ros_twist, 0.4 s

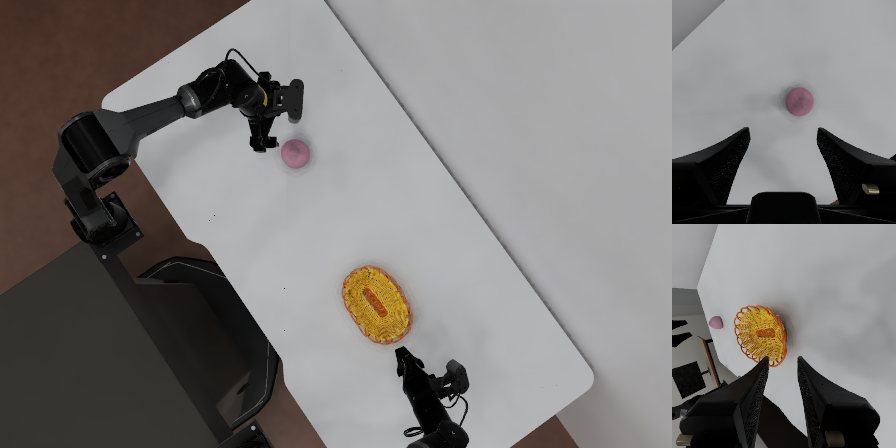R 362 -296 83, 11 66 -74, -13 -73 -67, 31. L 406 263 133, 18 -15 -97, -60 -80 1, 86. Camera 328 -88 1299, 6 9 -99, 83 -55 0

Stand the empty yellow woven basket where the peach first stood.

right_twist: {linear: {x: 0.000, y: 0.000, z: 0.001}, angular: {x: 0.01, y: 0.00, z: -0.01}}
right_gripper: {position: 0.033}
left_twist: {linear: {x: 0.000, y: 0.000, z: 0.000}, angular: {x: 0.00, y: 0.00, z: 0.00}}
left_gripper: {position: 0.086}
